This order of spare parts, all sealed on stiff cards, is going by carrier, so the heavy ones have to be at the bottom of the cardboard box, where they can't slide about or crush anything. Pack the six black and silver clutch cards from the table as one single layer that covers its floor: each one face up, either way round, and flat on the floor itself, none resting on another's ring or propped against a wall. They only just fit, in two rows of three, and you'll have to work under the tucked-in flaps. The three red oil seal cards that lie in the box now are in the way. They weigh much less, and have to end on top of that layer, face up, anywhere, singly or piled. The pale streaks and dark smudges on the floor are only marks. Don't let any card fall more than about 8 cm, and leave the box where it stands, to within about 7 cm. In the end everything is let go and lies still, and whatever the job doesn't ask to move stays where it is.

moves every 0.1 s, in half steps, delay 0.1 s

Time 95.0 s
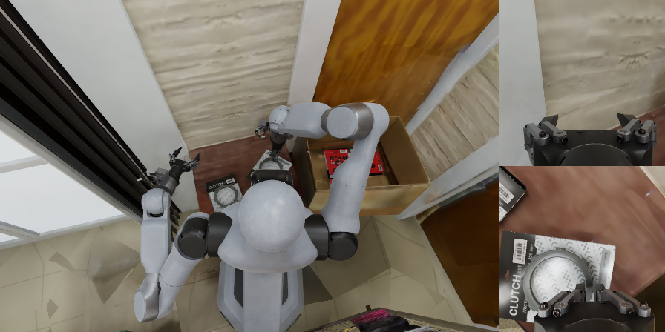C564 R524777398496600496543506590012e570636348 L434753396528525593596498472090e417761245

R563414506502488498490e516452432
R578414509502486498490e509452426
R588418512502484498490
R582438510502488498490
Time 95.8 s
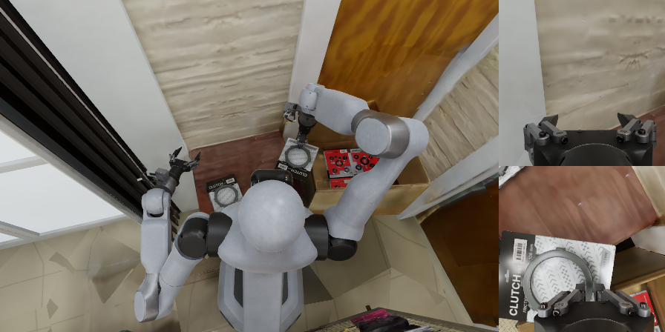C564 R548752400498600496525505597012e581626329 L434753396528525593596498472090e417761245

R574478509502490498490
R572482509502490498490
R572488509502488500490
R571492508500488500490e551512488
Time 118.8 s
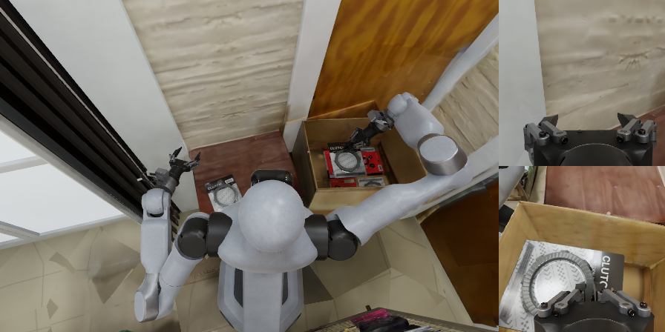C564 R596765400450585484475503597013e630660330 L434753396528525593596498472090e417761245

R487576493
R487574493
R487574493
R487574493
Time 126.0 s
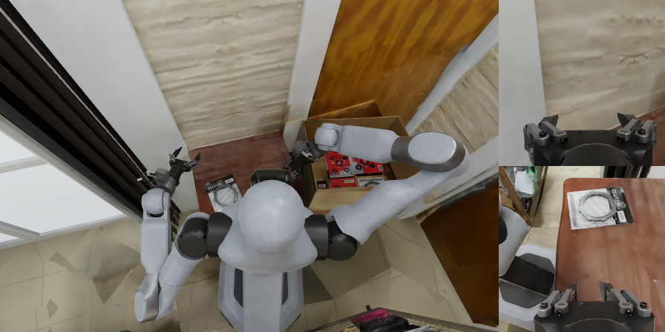C564 R524766367450585483471502596032e617645330 L434753396528525593596498472090e417761245

R436520469498494500500
R436522471
R434522474
R434520470498496502500
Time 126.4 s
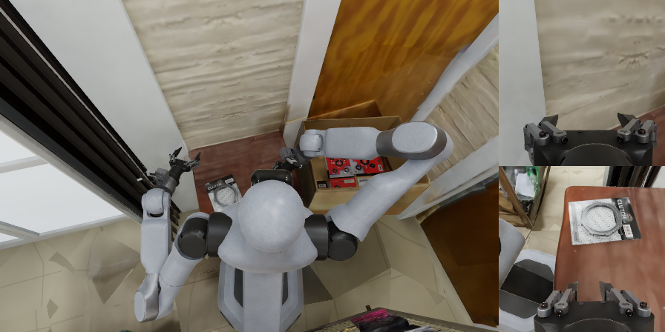C564 R510770362450584482469502595032e609645339 L434753396528525593596498472090e417761245

R434520470
R436520471e443500543
R436520471500496500500e439500542
R436520471
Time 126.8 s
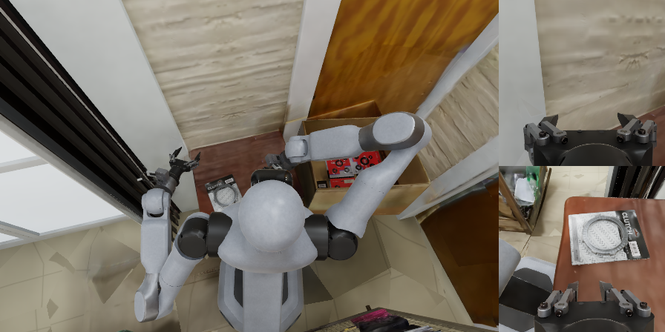C564 R497774357449584481468502595032e599646347 L434753396528525593596498472090e417761245

R434522472
R441518475
R462512484
R469508490500498500500e491528527
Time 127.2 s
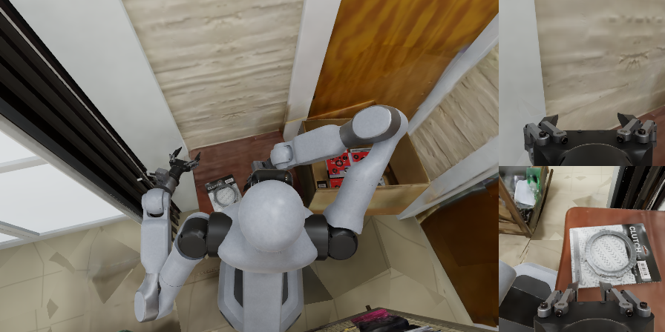C564 R485778352449584480466502594032e589648355 L434753396528525593596498472090e417761245

R467510492e495532529
R465506490
R477506493
R483504494
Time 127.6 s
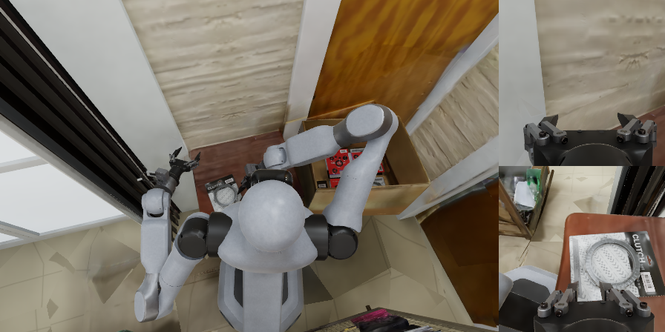C564 R479779350449584480466502594032e586652359 L434753396528525593596498472090e417761245

R483504496e508528517
R483504496e513534521
R483502496
R486502498
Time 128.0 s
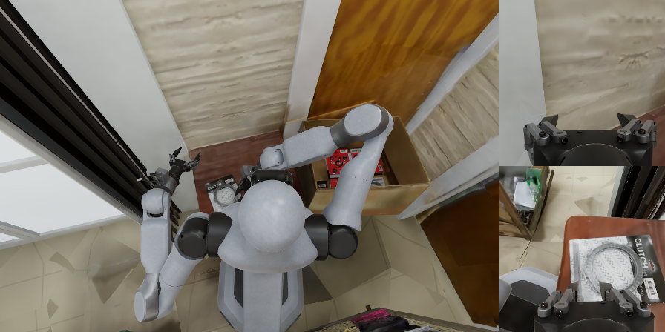C564 R476781349450584480466502594032e586656362 L434753396528525593596498472090e417761245

R485504496
R490504497e510528515
R494502499e515526510
R496498500
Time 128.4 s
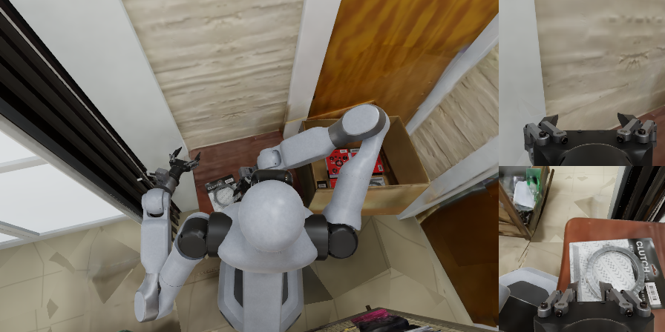C564 R474781348450584480465502594032e585659364 L434753396528525593596498472090e417761245

R498498502
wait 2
R488516497
R477530495
R476534487
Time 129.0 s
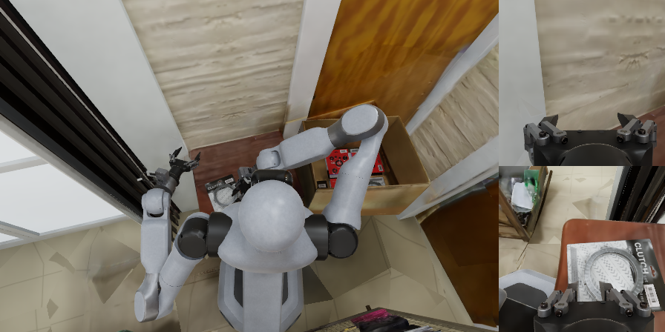C564 R472783348449584480466502594032e585662366 L434753396528525593596498472090e417761245

R481526490e495548525
R485520492e505550522
R487516493
R490514497
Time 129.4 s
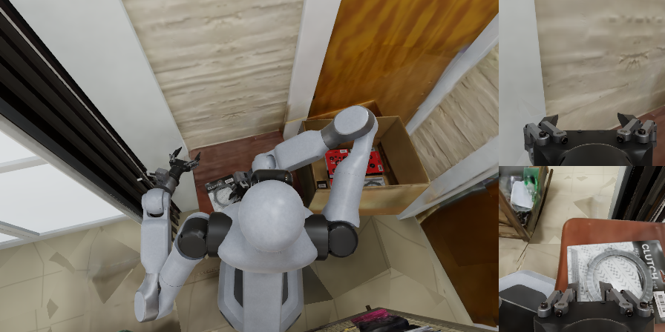C564 R469788347450584480466502594032e583669371 L434753396528525593596498472090e417761245

R491514495
R492514497e501530512
R493514495e505534511
R492510497
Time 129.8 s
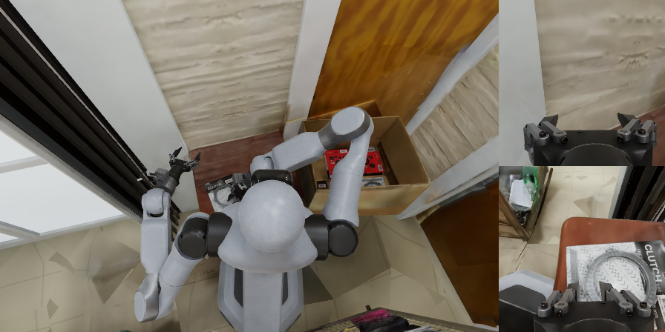C564 R467791346450584480466502594032e582673372 L434753396528525593596498472090e417761245

R496504498
hold
hold
hold
R498502498498498500467
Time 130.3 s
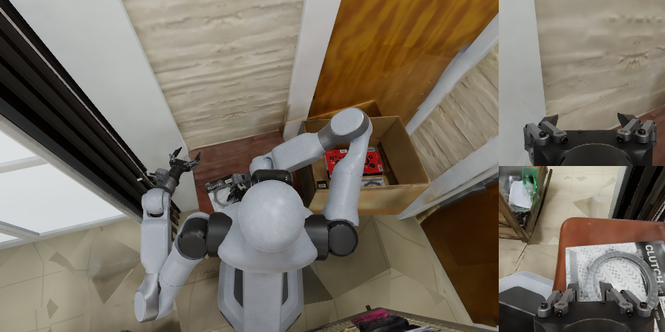C564 R467792346449584480466502594032e582676373 L434753396528525593596498472090e417761245

R498502498498498500467
R500500500500500500477
R502500498500500500487
R502500498500500500487
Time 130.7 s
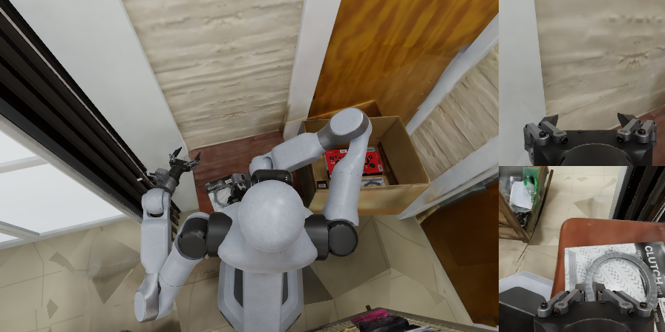C564 R466792346449584479466502594013e582676373 L434753396528525593596498472090e417761245

R502500498500500500487
R504478500
R508458501
R515440510
R526438515
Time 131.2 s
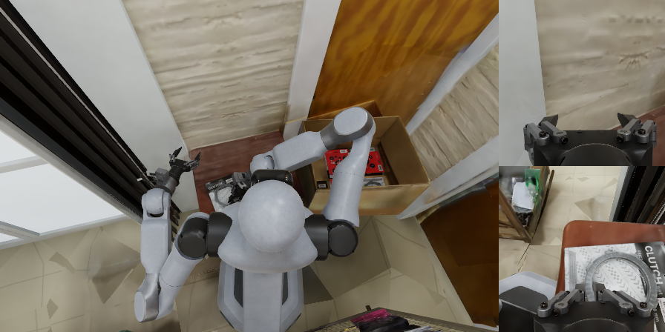C564 R468787346450584479465503594013e584672371 L434753396528525593596498472090e417761245

R526444515
R522452512
R511472507e510468481
R502488504e497480490
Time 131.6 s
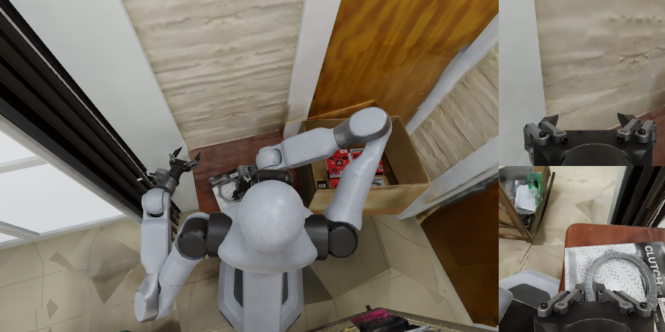C564 R473778348450584479466503594013e592666366 L434753396528525593596498472090e417761245

hold
hold
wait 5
R521488510
R543476519
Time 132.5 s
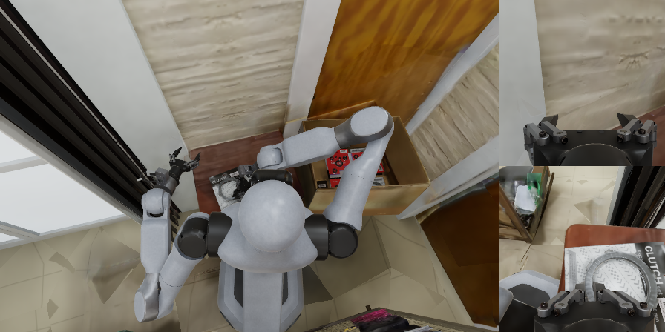C564 R474776348449584479465502594013e593663364 L434753396528525593596498472090e417761245

R556472530500504498490
R558470527e548464450
R560470527502506500490e548462446
R562470529502506500490
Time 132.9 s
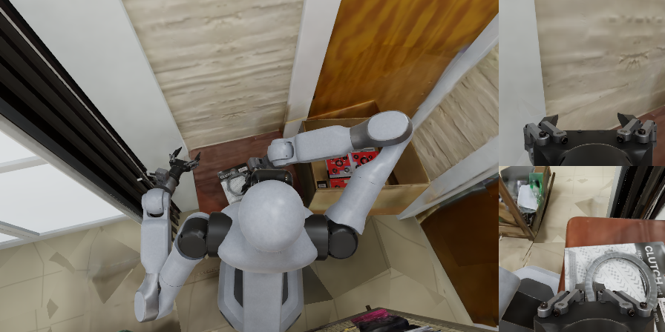C564 R485771353449584479467503594013e603658356 L434753396528525593596498472090e417761245

R561472525500506498490
R558470527500508498490
R560470527502508500490
R562472529502506500490
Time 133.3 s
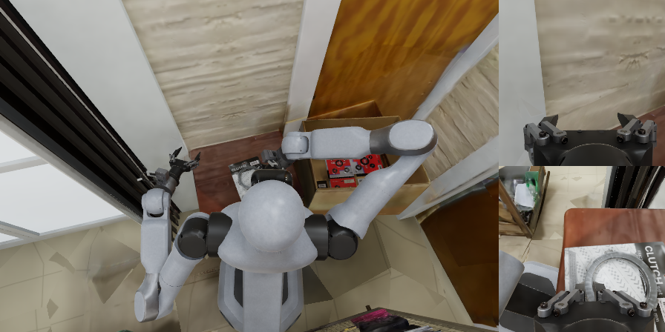C564 R497764358449584482471503596013e613655345 L434753396528525593596498472090e417761245

R562472527500508500490e539488443
R560472531500508500490e535488443
R562474533502508498490
R560476533502510498490
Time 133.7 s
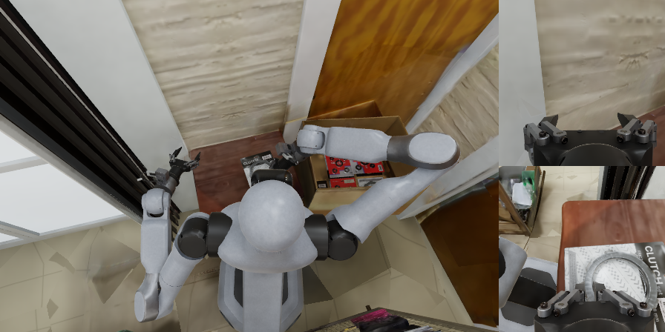C564 R509759362449584483474503597013e622653334 L434753396528525593596498472090e417761245

R562478533502510500490
R565480535502510500490
R564482533500510500490
R564482533500510500490
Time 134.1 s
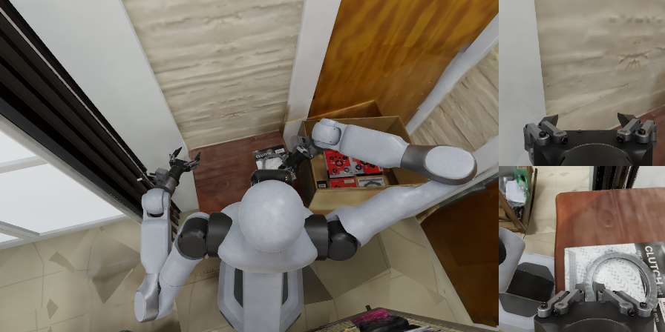C564 R522755368449585487480503598013e630655324 L434753396528525593596498472090e417761245

R565484535500510500490e521506459
R565486535502508498490e516504464
R567490534502508498490
R566490532500510500490
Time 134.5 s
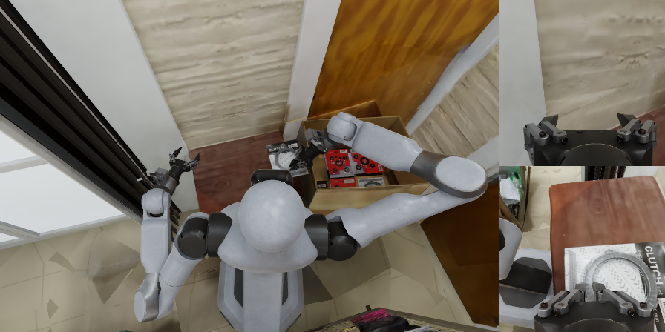C564 R535752374449586489485503599013e634657316 L434753396528525593596498472090e417761245

R569494534500510500490
R567494534502510500490
R566496532502510500490
R566498532500508500490e506502481
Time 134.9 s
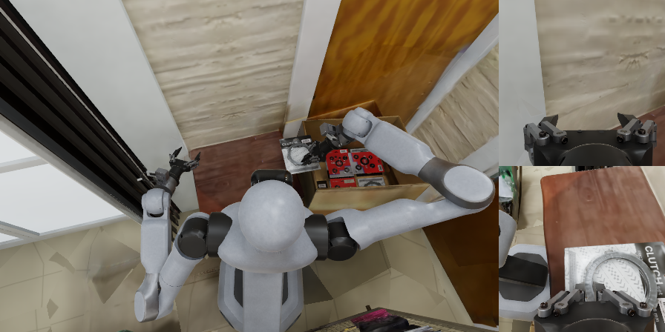C564 R548751380449586492490503599013e638661311 L434753396528525593596498472090e417761245

R568500532500508500490e502496486
R571500534500508498490
R570498532500508498490
R571498534502508500490
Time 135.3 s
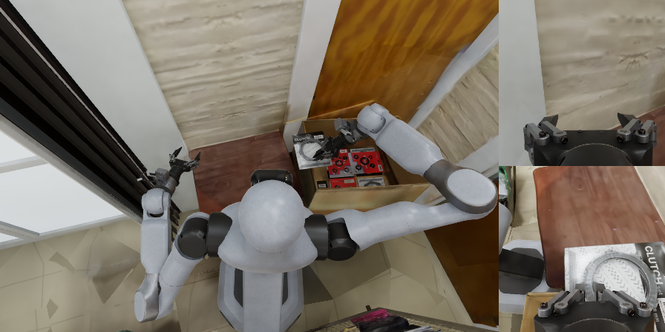C564 R561751385449586494494503600013e639662308 L434753396528525593596498472090e417761245

R569500534502508500490
R568500532500506500490e492488501
R570500530e487480508
R574500531
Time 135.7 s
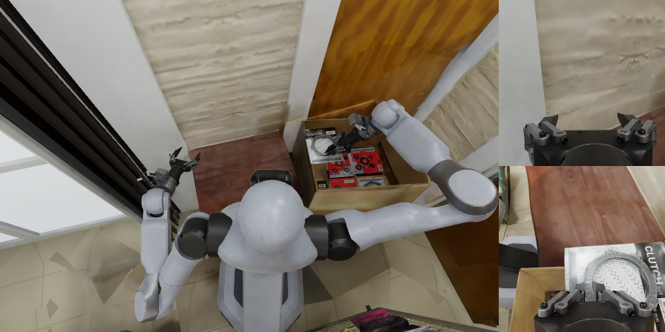C564 R574751391449586496497503600013e640663307 L434753396528525593596498472090e417761245

R572500532
R570504532
R570508532e485484524
R570512532e481480528
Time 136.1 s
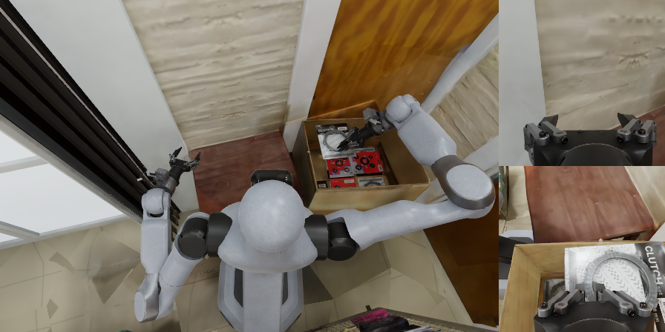C564 R587751397449586496497503600013e639662310 L434753396528525593596498472090e417761245

R563530525
R551548522
R526564513
R509570509e490500531
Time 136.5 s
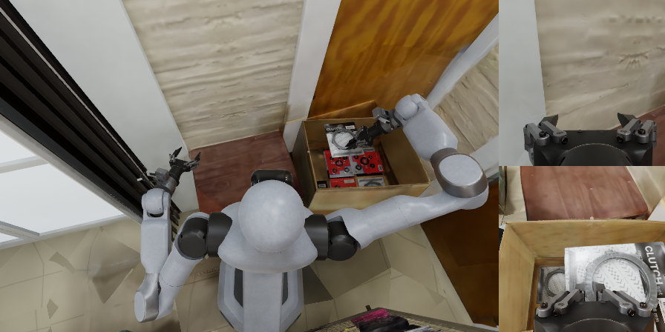C564 R598757402449586497497503600013e636661316 L434753396528525593596498472090e417761245

R496572500e486496532
R493574495
R489576493
R487574493
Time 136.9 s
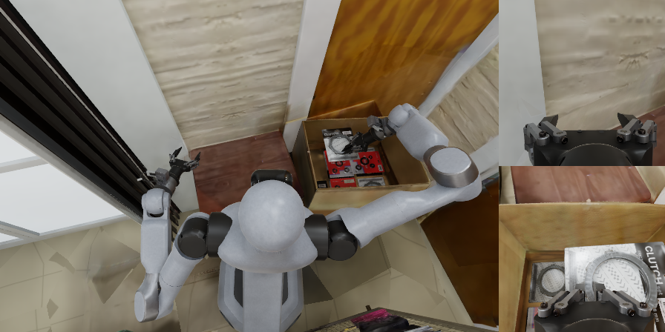C564 R597771403449586497498502600013e635663322 L434753396528525593596498472090e417761245

R487572495
R487572495
R487574495
R485574496
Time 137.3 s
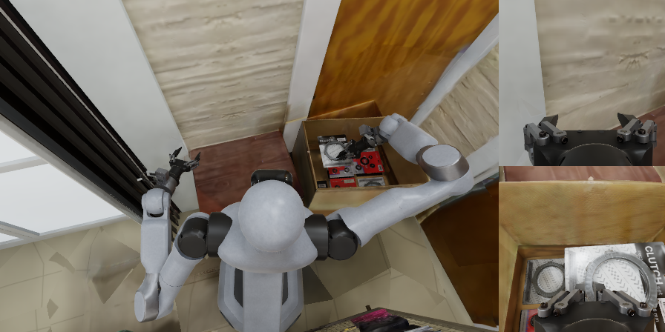C564 R595785402449586497498502600013e635667328 L434753396528525593596498472090e417761245

R487572495
R490572497
R492572499e485522540
R490572497e483524542
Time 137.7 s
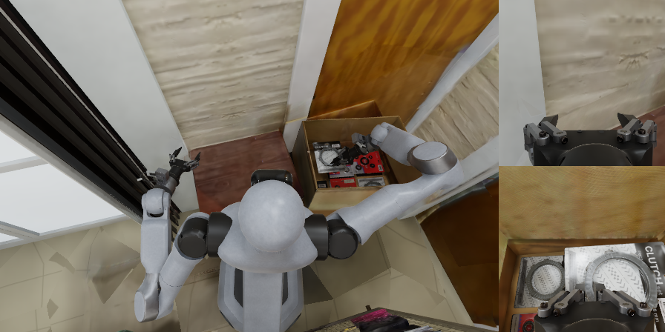C564 R592799402449586497498502600013e634673335 L434753396528525593596498472090e417761245

R492574497
R490574499
R485570506
R479568513
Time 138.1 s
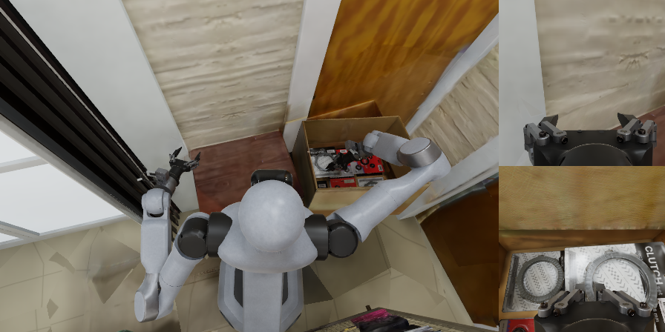C564 R589814402449586497498503600013e630679343 L434753396528525593596498472090e417761245

R472562519
R469558524
R465554530
R467548530
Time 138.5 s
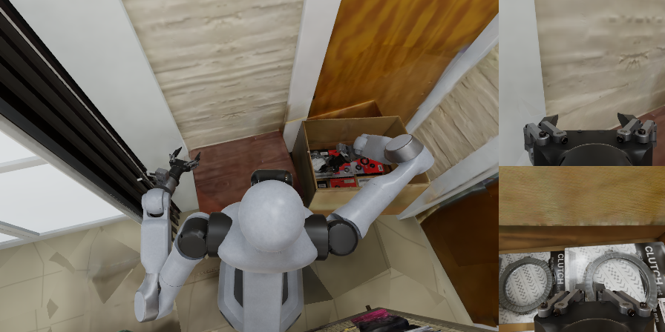C564 R582825406449586496498503600013e625687352 L434753396528525593596498472090e417761245

R479532523
R488528516
R493530513
R493532509
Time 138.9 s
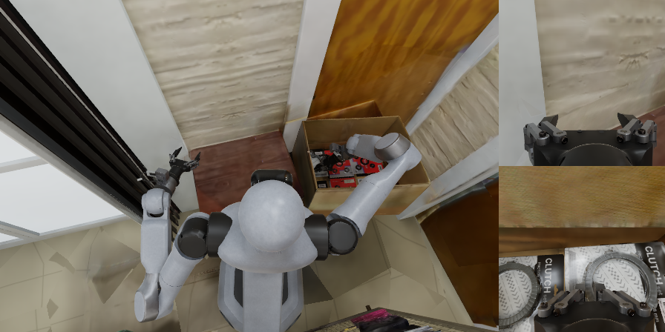C564 R578832410449586496498503600013e621692357 L434753396528525593596498472090e417761245

R497520506
R498516504
R500516504
R500518502
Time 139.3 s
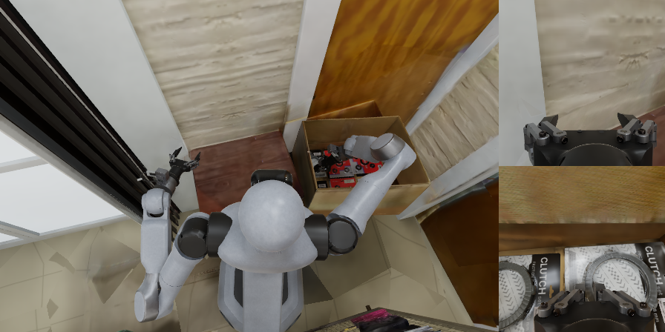C564 R577836411449586496498503600013e620696359 L434753396528525593596498472090e417761245

R500518502
R500518502
R500518502
R502512502
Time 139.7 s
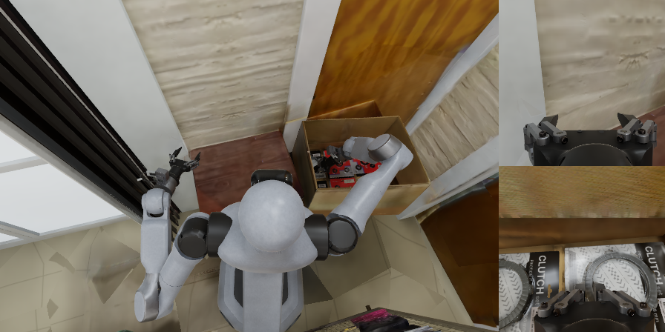C564 R577839411449586496498503600013e619698360 L434753396528525593596498472090e417761245

R502506502
R502502504
hold
hold
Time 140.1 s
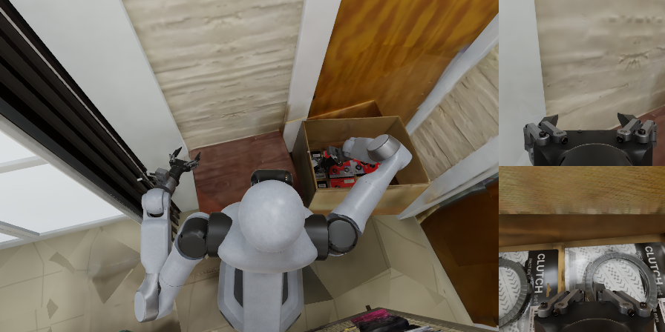C564 R577840411449586496498503600013e618699360 L434753396528525593596498472090e417761245

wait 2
R500500500500502500530
R500500500500502500530
R500498498500500498526
R502498498500500498509
